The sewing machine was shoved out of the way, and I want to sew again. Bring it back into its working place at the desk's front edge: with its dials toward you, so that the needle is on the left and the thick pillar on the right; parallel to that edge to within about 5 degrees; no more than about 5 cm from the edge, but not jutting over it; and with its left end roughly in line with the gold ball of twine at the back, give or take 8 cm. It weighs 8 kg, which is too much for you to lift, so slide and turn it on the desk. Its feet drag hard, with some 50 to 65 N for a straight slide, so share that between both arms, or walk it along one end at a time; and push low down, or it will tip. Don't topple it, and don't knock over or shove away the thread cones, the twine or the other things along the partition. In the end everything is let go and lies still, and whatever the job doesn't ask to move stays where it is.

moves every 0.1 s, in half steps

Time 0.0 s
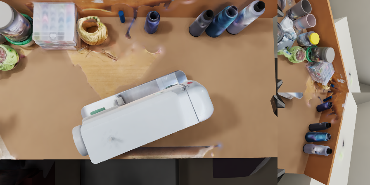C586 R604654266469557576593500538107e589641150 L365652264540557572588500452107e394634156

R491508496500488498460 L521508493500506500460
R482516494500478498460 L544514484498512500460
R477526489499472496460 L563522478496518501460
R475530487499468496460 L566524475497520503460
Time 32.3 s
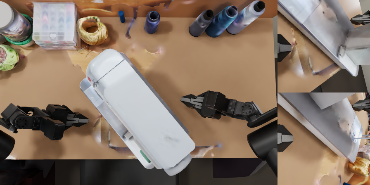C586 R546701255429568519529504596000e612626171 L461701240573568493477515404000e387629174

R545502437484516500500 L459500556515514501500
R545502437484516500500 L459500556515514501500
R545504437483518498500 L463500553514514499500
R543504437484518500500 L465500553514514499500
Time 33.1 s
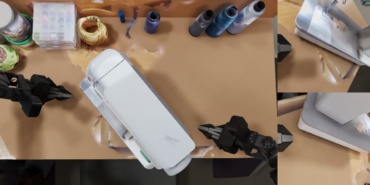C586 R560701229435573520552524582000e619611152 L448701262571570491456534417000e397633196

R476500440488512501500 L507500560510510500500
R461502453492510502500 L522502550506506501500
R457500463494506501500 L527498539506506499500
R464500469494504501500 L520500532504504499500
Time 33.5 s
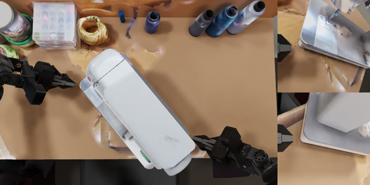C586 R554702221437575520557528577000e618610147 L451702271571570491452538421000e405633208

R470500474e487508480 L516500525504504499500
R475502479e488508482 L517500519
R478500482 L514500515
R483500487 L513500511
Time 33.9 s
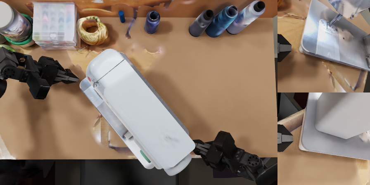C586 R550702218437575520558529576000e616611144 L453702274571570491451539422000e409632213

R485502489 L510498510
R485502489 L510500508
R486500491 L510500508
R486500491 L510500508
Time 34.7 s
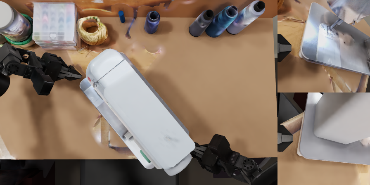C586 R547702216436575520558529576000e616611143 L456702277571570491451539422000e412631216

R497502497
R497500497
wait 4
R490500502 L515498501500498500500
R481500506 L527496502
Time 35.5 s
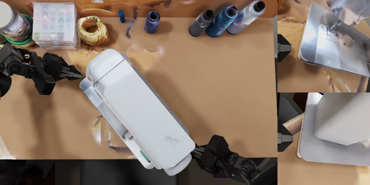C586 R546702215436575519558530576000e615612143 L457702277571570491452539421000e411632215

R476498512 L534492498502498498500
R476496514500498502500 L533492501
R481490517503498503500 L524492499
R487484517505498505500 L516490498501500496500
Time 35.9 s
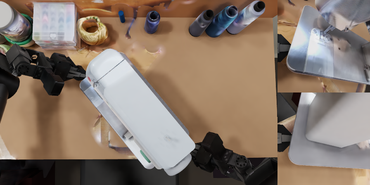C586 R542701217435574519557530577000e615614145 L463700276572569492453540421000e410634212

R489482517505500505500 L511490495
R489482517505500505500 L507492496502502498500
R488480519507500505500 L510492498
R488480519507500505500 L510492498
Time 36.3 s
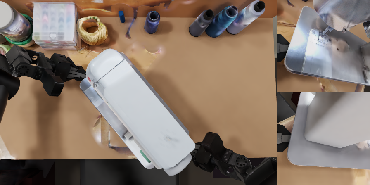C586 R541701217435574519557530577000e614614145 L463700276572569492454540421000e410634211

R486478522507500505500 L512492497503504495500
R485474524510500506500 L514490497503504495500
R481472527510500506500 L516488496503504495500
R480468529510500508500 L518488496503504495500
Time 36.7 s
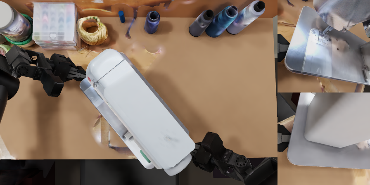C586 R541701217435574519557530577000e614615145 L463700276572569493454540421000e409634210

R480468531510498508500 L520486496503506495500
R480468529510498508500 L520486498503506495500
R480468529512500508500 L520488496503506495500
R480468529512500508500 L520488496503506495500
R480468529512500508500 L520488496503504495500
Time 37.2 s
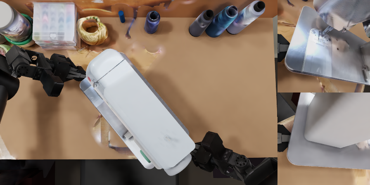C586 R541701217435574519557530577000e614615145 L463700276572569492454540421000e409634210

R480468529512500508500 L520488496503504495500
R480468529512500508500 L520488498503506495500
R480468529512500508500 L520488498503506493500
R480468529512500508500 L520488496503506493500
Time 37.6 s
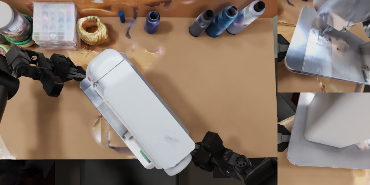C586 R541701217435574519557530577000e614615145 L463700276572569492454540421000e410634211

R480468529512500508500 L520488496503504495500
R480468529512500508500 L520488496503504495500
R480468529512498508500 L520488498503506495500
R480468529512498508500 L520488498503506495500
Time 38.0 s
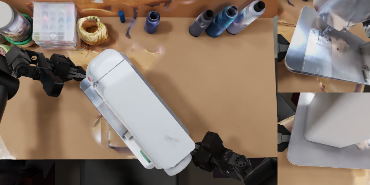C586 R541701217435574519557530577000e614615145 L463700276572569492454540421000e409634210

R480468529512500508500 L520488496503506495500
R480468529510500508500 L520488496503504495500
R480468529510500508500 L520488498503504495500
R480468529512500508500 L520488498503506495500
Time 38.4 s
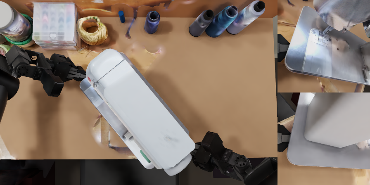C586 R541701217435574519557530577000e614615145 L463700276572569492454540421000e409634210

R480468529512498508500 L520488498503506495500
R480466529512498508500 L520488496503506495500
R480466529510500508500 L520488496503504495500
R480468529510500508500 L520488498503504495500
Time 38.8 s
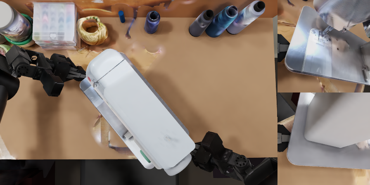C586 R541701217435574519557530577000e614615145 L463700276572569492453539421000e409634210

R480468529512498508500 L520488498505506493500
R482466529512498508500 L520488498505506493500
R482466529512500508500 L520488498503504495500
R480468529512500508500 L520488496503504495500
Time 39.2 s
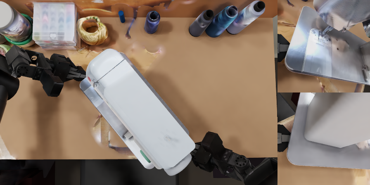C586 R541701217435574519557530577000e614615145 L463700276572569492454540421000e409634211

R480468529510498508500 L520488496503506495500
R480468529510498508500 L520488498503506495500
R480466529510500508500 L520488498503506495500
R482466529512500508500 L520488496503504495500
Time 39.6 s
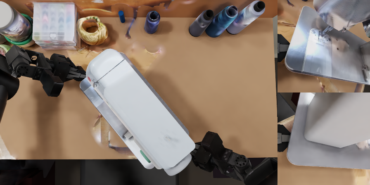C586 R541701217435574519557530577000e614615145 L463700276572569492453540421000e409634211

R482468529512498508500 L520488496503504495500
R480468529512498508500 L520488498503506495500
R480466529510500508500 L520488498503506495500
R480466529510500508500 L520488498503506495500
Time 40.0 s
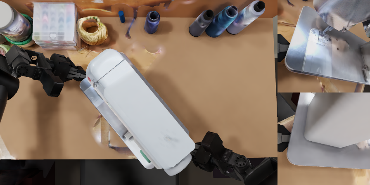C586 R541701217435574519557530577000e614615145 L463700276572569492453540421000e409634210

R482468529512498508500 L520488498503504495500
R482468529512498508500 L520488496503504495500
R479450533512498510500 L522476497505506493500
R474434539515500511500 L527466494505506493500
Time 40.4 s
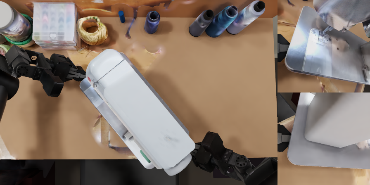C586 R542701217436574519557530576000e614614145 L463700276571570492453539421000e409634210

R475438543514496509500 L528468488505504493500
R474444547517494511500 L531472481504502491500
R475446551517490511500 L542464468505500487500e476516448
R477448552517486511500 L534470458506498488500
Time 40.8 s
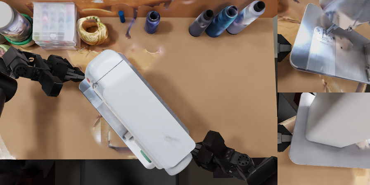C586 R543700217436575516555530578000e615614146 L461700275570571494456537418000e407634208

R471440562520484514500e510506535 L553452443509496484500e458520415
R479450560519484510500 L538468434503498487500e464514422
R466428588524476515500e515510556 L559446415508494482500e445520383
R486452573520484508500 L541468407503494487500e453514392
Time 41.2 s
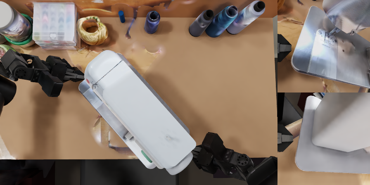C586 R542701215434574510550534580000e616614147 L460700276570571499460537416000e405635205

R473424607528474514500e518512572 L562450386506492482500e437516358
R493452586522484505500e515504556 L544470377501492487500e446508369
R476424622531476511500e517512576 L566452366504494483500e438514352
R494452592525492503500 L547478364497498488500e451510374
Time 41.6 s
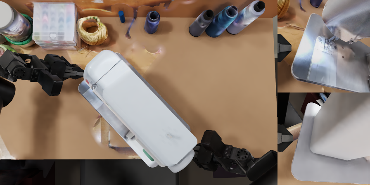C586 R541700215431572504544536582000e617615150 L461698277571570504465540415000e403635202

R478430622532490507500e508516554 L570466347500500484500e442516351
R489442607530494504500e508508545 L555482363497504488500e460510384
R481424646538492506500e510516561 L584470346499510486500e459514374
R489452595525498503500 L563492363494510491500e472510402
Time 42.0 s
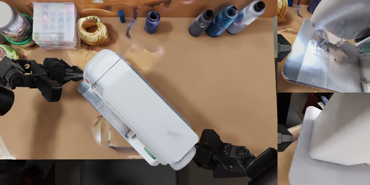C586 R541700215431572502541537583000e617615152 L463693275573567509470544415000e400636196

R476432628534498507500e502518545 L569506349492512494500e475514397
R500500500500500500500 L500500500500500500500
R500500500500500500500 L500500500500500500500
R503506485 L492502510
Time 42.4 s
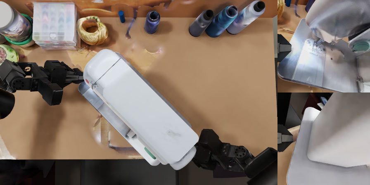C586 R540701212431572500541540582000e616616152 L462693276573567510471544415000e399636194

R504508483 L490496519
R504502499 L499496504
R504502499 L501496504
L501496504
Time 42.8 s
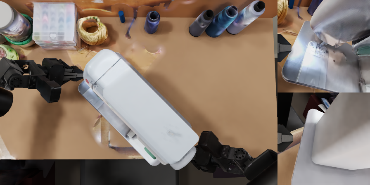C586 R540702211431572499541540582000e616615151 L461692277573567510471544415000e399635196

L500498502
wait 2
R506500509506504499500 L491498504498504500500
R510500516510506500500 L481500506498506502500
R513500520515510501500 L481514506497508503500
R515502521516512500500 L485526499495512503500
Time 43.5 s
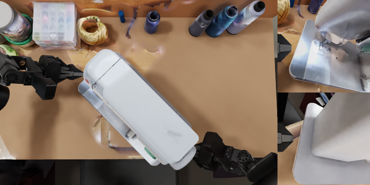C586 R543702215431572509546533583000e616614148 L458694277573568505466543416000e400635200

R517502519516512500500 L491532498495512503500
R517502521516512500500 L495534497495510505500
R514500524515510501500 L507530496495510505500
R508500525511508502500 L518524496495508503500
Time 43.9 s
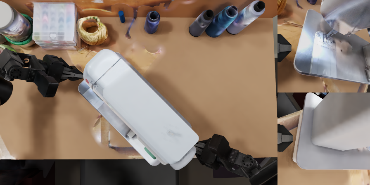C586 R546702219432570522552524582000e614614144 L459700277571570497459539418000e405634206

R503498522506504501500 L520510498
R498498519 L516502496
R492488518502500502500 L515496495502502500500
R485482516505500503500 L512496491502504498500
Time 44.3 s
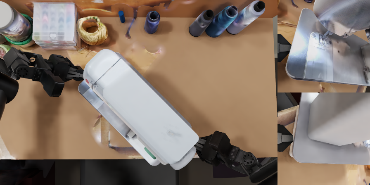C586 R546701223433570524552522582000e614615144 L463699276571570496457539418000e406635207

R488486511 L505498495
R490486512503500503500 L507498494
R487482515505500505500 L511494493
R486480518505500505500 L513492493502504498500
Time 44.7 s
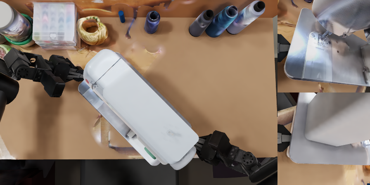C586 R545701223432569525552522582000e614615144 L463699276571570496458538418000e406635206

R485480516505500505500 L513492493501504496500
R484476518507500505500 L515492493501504496500
R482474520508500506500 L517490492501504496500
R481470523508500508500 L519490492501506496500
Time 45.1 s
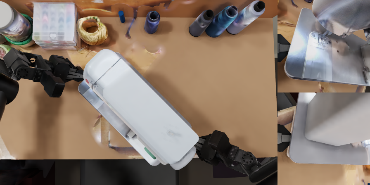C586 R545701223433570525553522582000e614615144 L462699276571570496457538418000e406635206

R477468526510498508500 L521488491503506493500
R476466528510498508500 L523486491503506493500
R475466526510500508500 L523486491503506493500
R477464526510500508500 L523486491503506493500
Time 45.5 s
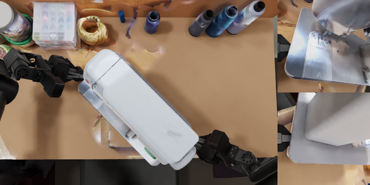C586 R545701223433570524553522582000e613616144 L462699276571570496457538418000e406635206

R477464526510500508500 L523488491503506493500
R477464526512498510500 L523488491503506493500
R477464526512498510500 L523486491503506493500
R477464526510498508500 L523486491503506493500
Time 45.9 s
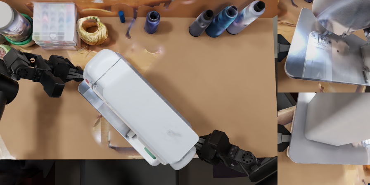C586 R545701223433570524553522582000e613616144 L462699276571570496457538418000e406635206

R477464526510500508500 L523488491503506493500
R477464526510500508500 L523488491503506493500
R477464526510498510500 L523486491503506493500
R477464526512498510500 L523486491503506493500
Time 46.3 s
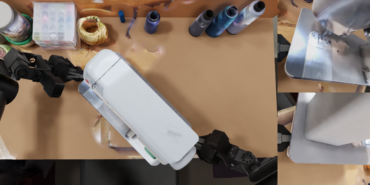C586 R545701223433570524553522582000e613616144 L462699276571570496457538418000e406635206

R476460528512498510500 L526488488503506493500
R472454529512498510500 L531490485503506493500
R475454534512498510500 L530490477503504493500
R478454540514494509500 L526490470501504494500
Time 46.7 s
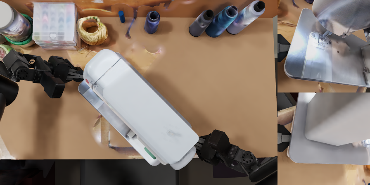C586 R545701223433570524552523582000e614616145 L462699275571571498459538417000e404635203

R481452541514490509500 L524490460501502494500
R481454543514488509500 L525488455500500492500
R481454545514488509500 L524486452500498492500
R480456548516486509500 L526484451500498492500
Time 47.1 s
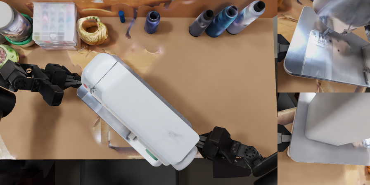C586 R546701224431570518547524585000e615615148 L460700270570571502465537414000e399636195

R475448555519486510500e507508529 L530482450502500489500
R478452550516486509500 L533480454502500489500
R478452548517486511500 L543472443503496487500e480502437
R478454548517486511500 L538476432500498490500
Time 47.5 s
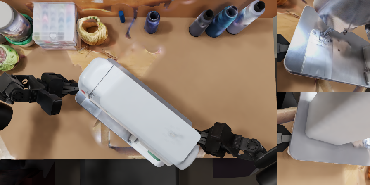C586 R548701226431571513541523588000e617616153 L457700265569572508472537411000e395635186

R475454545515486511500 L543476443501500487500
R466442557518480514500e502512538 L544476449503502487500
R473450555517484511500 L543474453501500487500
R472450549517486511500 L551468445503498485500e489496449
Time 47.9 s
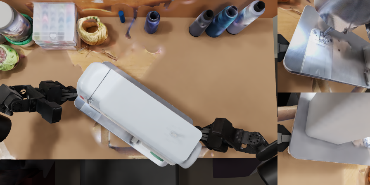C586 R550701229430571508534523591000e617616156 L456700260568572514479537409000e392634179

R462442550518482514500e498512529 L547472436501500487500
R465446547515482513500 L549470446501500487500
R447426563518476518500e500516545 L563458424503498485500e483486434
R466444557517486511500 L566458409500500484500e482482428
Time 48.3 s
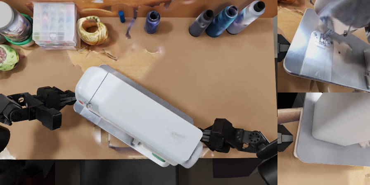C586 R551702227430572503529525592000e617617157 L454701260566573519485538409000e389632173

R440414581523478519500e499518551 L557466409497504486500
R457432571520486514500e501510539 L593444383500506480500e480478418
R457428573522486514500e500512537 L566472403495510487500e492488448
R455428576523490511500e499512533 L595452384496516480500e488486437
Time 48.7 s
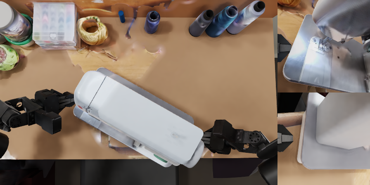C586 R551703226430572499526527593000e618617158 L453698259565572525490540409000e388631170

R428398608531484520500e497520550 L569478413493516485500
R456432569521494512500 L607460373491522479500e494490444
R430404590527490519500e496516536 L581480396491520486500e499496459
R450422579524492515500e500510535 L568484409491512488500
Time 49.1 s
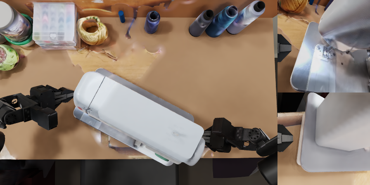C586 R551702226431572497524528593000e617617159 L455694258566570526491542410000e387630169

R424394607532488522500e496518544 L610480360488520482500e497492443
R456430569521492512500 L564492410492510490500
R425394603531488520500e495518542 L509500477
R452428570522494514500e499508531 L505500485
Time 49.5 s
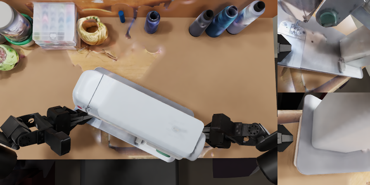C586 R550701228431572495522528593000e617618161 L467691243572567518488538408000e387629162

R426398590530490522500e499512539 L503498487
R500500500500500500500 L500500500
R500500500500500500500 L500500500
R510510492
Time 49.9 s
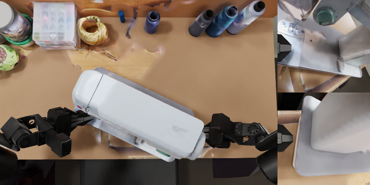C586 R552703227432573494523529593000e617618161 L467691242572567518488538408000e387629162

R509512486
hold
hold
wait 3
R495498487492508502500 L478494495508508500500
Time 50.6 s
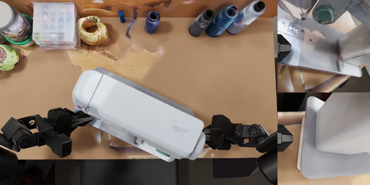C586 R552704225432573494525531592000e617618160 L467691242573566518487539409000e386628162

R490496476487518505500 L454488488514514499500
R486494466483524506500 L433490501517516502500
R483494461479526507500 L427492512519518502500
R488494472485518505500 L446494514515512501500
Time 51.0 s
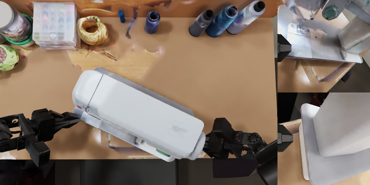C586 R550703218429570496537543582000e616617155 L456688241575564517476550417000e381622164

R488494474487518505500 L447498528515512503500
R487494470483524508500 L445496537521518501500
R488496472485518507500 L453498537516512500500
R490496472485520505500 L470500548515512501500
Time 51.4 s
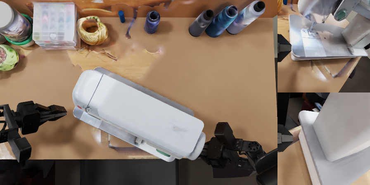C586 R547702213425567499546553571000e614617148 L446688247576563516467559426000e381622170

R485492469481526506500 L477500563520518500500
R488494472487518505500 L482498555516512500500
R490494474487518505500 L503500557515512501500
R487494470481524506500 L520506561518518500500
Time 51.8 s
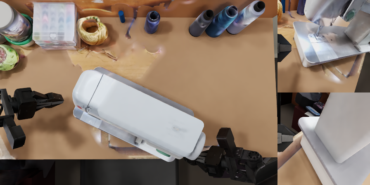C586 R545701207423564503554562557000e611617141 L445689257578561515459567438000e386627182

R490496474485520505500 L519502555516512498500
R488494476487520505500e470504458 L523498556516512498500
R485494469483524506500 L530504561520518500500
R486494474487520505500 L528498553516514498500
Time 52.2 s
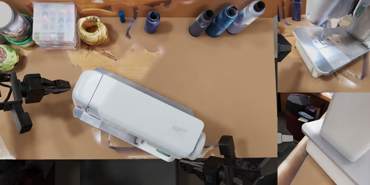C586 R542700200422562507559570541000e605617133 L450691267579559513453574452000e395631196

R485496477485520505500 L527496555516512498500
R478494474481524508500 L530504561520518500500
R481496480487520505500 L530498553514514499500
R477498489487520505500 L529494555515512501500
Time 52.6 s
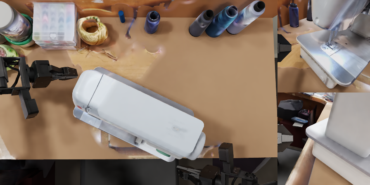C586 R538700196421560512561576524000e598618126 L455692277581558512448579466000e403629211

R467498491483524506500 L534504558520518500500
R472498494487520505500 L533498548516516500500e527460566
R470498505487520507500 L538502541517516502500
R465502510483524506500 L545520535519518504500
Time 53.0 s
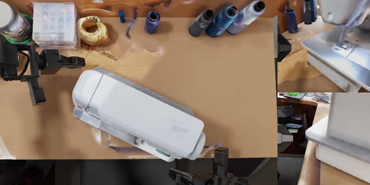C586 R532700194421559517560580505000e589621122 L462694286582556510446582483000e409623222

R472502512487520505500 L543514525513516501500
R479500517489516507500 L540510512508510500500
R481502517489516505500 L534516507507506503500
R482502518491516504500 L537518500504506501500
